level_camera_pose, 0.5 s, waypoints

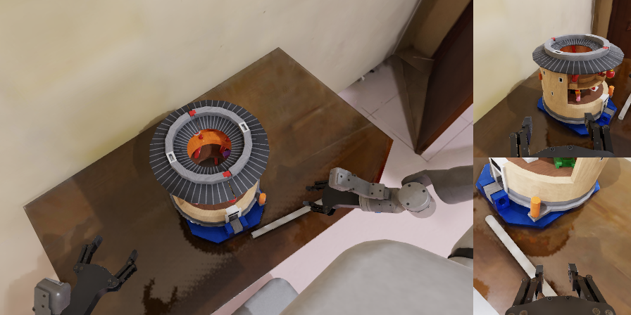R 191 823 338, -76 58 28, 23 -17 96, 33. L -233 654 160, 35 17 92, 94 0 -35, 72. Camera 901, 0 88 48, 100 0 0
R548706335424558528523483596033 L442663290535517592594500465072

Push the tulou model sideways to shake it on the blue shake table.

R530706325434529569572497570034 L442664290535517592594500465072
